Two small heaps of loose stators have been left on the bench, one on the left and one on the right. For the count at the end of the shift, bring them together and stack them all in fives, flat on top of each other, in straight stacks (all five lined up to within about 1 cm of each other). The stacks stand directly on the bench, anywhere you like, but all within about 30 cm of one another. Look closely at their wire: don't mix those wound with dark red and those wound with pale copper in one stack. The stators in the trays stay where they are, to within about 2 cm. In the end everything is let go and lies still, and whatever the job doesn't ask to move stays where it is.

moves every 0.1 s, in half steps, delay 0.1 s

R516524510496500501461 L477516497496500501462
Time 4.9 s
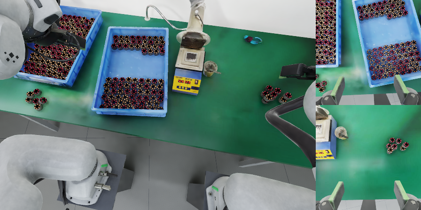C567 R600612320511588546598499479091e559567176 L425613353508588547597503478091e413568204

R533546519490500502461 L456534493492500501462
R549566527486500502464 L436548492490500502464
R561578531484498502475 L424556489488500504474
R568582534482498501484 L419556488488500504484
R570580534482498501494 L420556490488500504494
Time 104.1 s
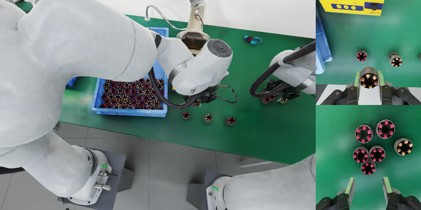C567 R638694344501600499586499448055e585552272 L541677324501600499599499488034e448549285

L569526485
L559524491502502500490
L552520496502502502490
L548516497
L544514495
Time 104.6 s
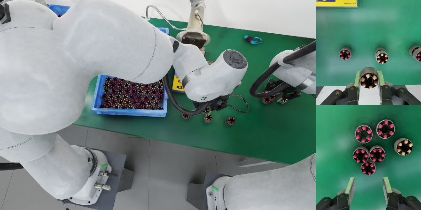C567 R638694344501600499586499448055e585552272 L551681318502600498599498483034e454552289

L536514499504500501490
L531512501
L527510504
L525510504504498501490
L525510504
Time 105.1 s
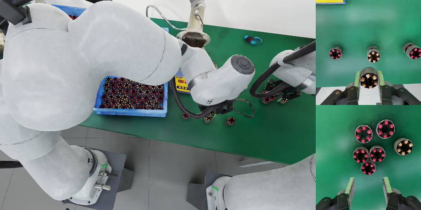C567 R638694344501600499586499448055e585552272 L555682316502600498598498481034e457555291

L523510507505498503490
L518508509
L514506512
L508504515
L504502516505496503490
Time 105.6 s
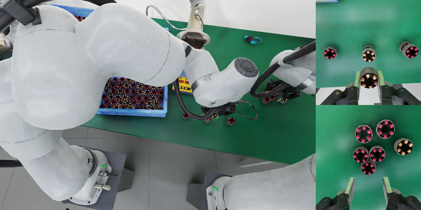C567 R638694344501600499586499448055e585552272 L558683314502600498598497480034e458556291

L504502516505496503490
L502502516505496503490
L502502516505496503490
L502502516505496503490
L502502516505496503490
L502502516505496503490
L502502514
L502504510
L501502506
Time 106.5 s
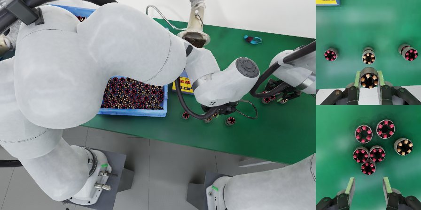C567 R638694344501600499586499448055e585552272 L558683316501600500598499482034e459556292

hold
hold
hold
hold
hold
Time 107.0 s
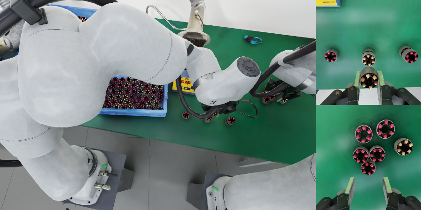C567 R638694344501600499586499448055e585553272 L558684317501600500598499482034e460557293

R501524504 L505520503
R501544508 L507538507
R503552510 L509544509
R506558511 L511548504
R508556513 L515542504
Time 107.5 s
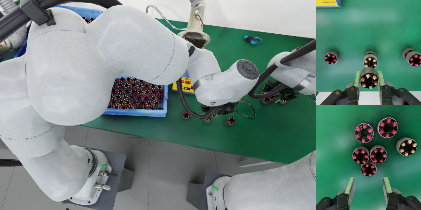C567 R638699343501600497586498449055e586554275 L558688317499600500598502482034e461559294

R506550513 L514536502
R506542511 L514530500
R506532511 L512520500
R507526509506498501500 L512516500
R507524509506498501500 L512514502
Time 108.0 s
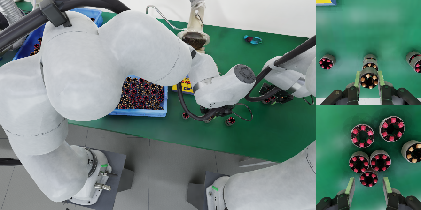C567 R638706344501600496585497448055e587558280 L558694317498600500598502482034e464561296

R507526509506498501500 L510516502
R505522509506498499500 L510514500
R505518507 L508510499
R503512506 L508506499
R503508504 L506504499
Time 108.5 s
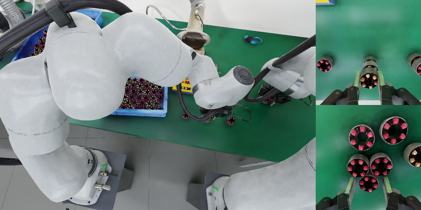C567 R638708344501600496586497448055e588559281 L558695317498600500598502482034e465562297

R500504502 L504502497
R500504502 L504502497
R500504502 L504502497
R500504502 L504502497
R500504502 L504502497
R500506500
R499506496 L498504498
R497504496 L496502499
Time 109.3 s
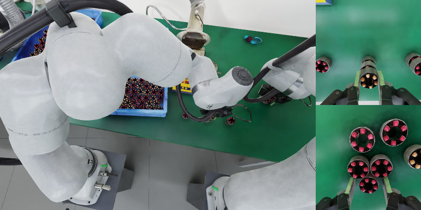C567 R638708344501600499586499449055e588559281 L559696317501600500598499482034e465562297

R498502498 L496498501
L498496500
L498496500
L498496500
L498496500
L498496500
L498496500
L498496500
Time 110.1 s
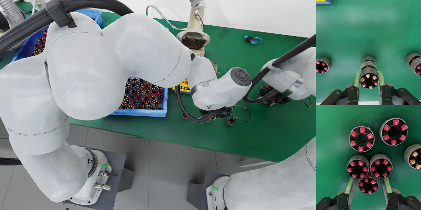C567 R638709344501600499586499449055e588559281 L559696317501600500598499482034e465562297

L498496500
L498496500
L498496500
L498496500
L498496500
L498496500
L496498501
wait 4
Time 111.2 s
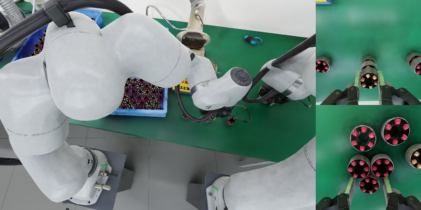C567 R638709344501600499586499449055e588559281 L558696317501600500598499482034e464562296

hold
R502500498500500500460 L500500502500500500528
R502500498500500500460 L500500502500500500528
R502500498500500500460 L500500500500500500528
R502500500500500500460 L500500500500500500521
R500500500500500500466 L500500500500500500512
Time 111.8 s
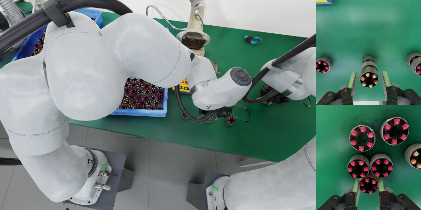C567 R638709344501600499586499449034e588559281 L558696317501600500598499482060e464562296

R500500500500500500466
R500500500500500500466
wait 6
R500474500 L500476500
R500450500 L500450500
R487418494 L487420508
R471394484 L472398514
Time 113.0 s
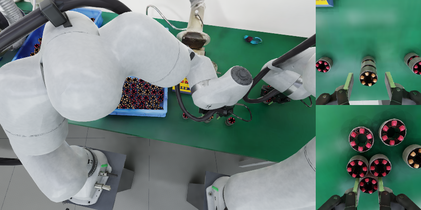C567 R639706345502600500586498449034e586557279 L559692319502600502598498482063e462560295

R446402466498494502490 L445408525495506505488
R428418450496490503490 L426426534493514507488
R418440440496488503490 L416446535491516507490
R415454436496488503490 L412460534491518507500
R415460436496488501490 L413464529489518506500
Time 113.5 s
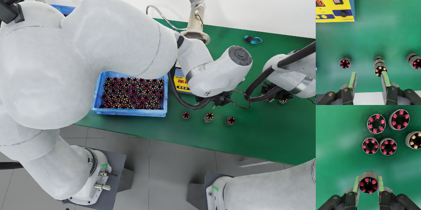C567 R629694340500600500589500454034e582549267 L549678327500600503598500479050e453553290

R420460437498488500490 L415464527489518506500
R420460439498486498490 L417460525491520505500
R420460441500486498490 L415458525491520505500
R423460445500488498490 L418458523491520505500
R421462445500488498490 L417458523491520505500
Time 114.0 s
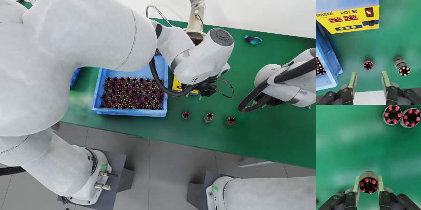C567 R614690331500600499593500463034e579545254 L534673336497600501595503470050e446548286

R421464445502488498490 L415460523490520503500
R423466447502486498490 L417462523490518503500
R421468445502486498490 L413470523490518503500
R421470447502486498490 L411478524490520503500
R425472447501488496490 L412484522490520503500
